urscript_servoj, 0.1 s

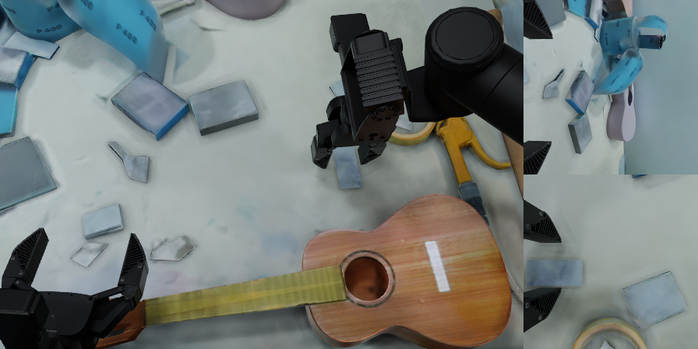R joints -66 -28 71 -70 -140 52 -73, 497 -115 32, 8 2 -100, 6 -100 -1, 54. L joints 46 13 7 -147 13 24 0, 370 233 140, 95 -12 -29, -13 -99 0, 108. Camera 133 39 781, 42 -3 -91, -6 -100 0
servoj([-1.1467, -0.4928, 1.2445, -1.2167, -2.4431, 0.9139, -1.2739]) # right
rq_move(126) # right
servoj([0.8021, 0.2319, 0.1160, -2.5646, 0.2332, 0.4147, -0.0072]) # left
rq_move(0) # left

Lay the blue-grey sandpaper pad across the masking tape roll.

servoj([-1.1566, -0.4807, 1.2590, -1.1817, -2.4229, 0.9204, -1.2477]) # right
rq_move(124) # right
